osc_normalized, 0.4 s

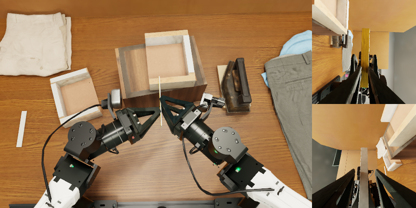R 257 1 287, 71 71 -2, -1 -2 -100, 47. L 234 25 289, 46 -89 -1, 1 0 100, 17. Camera 27 23 907, 35 0 -94, -2 -100 -1

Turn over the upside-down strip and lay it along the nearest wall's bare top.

[0.000, 0.000, 0.000, -0.005, 0.002, 0.000, 0.79, 0.004, -0.001, -0.007, 0.000, 0.000, 0.000, 0.81]
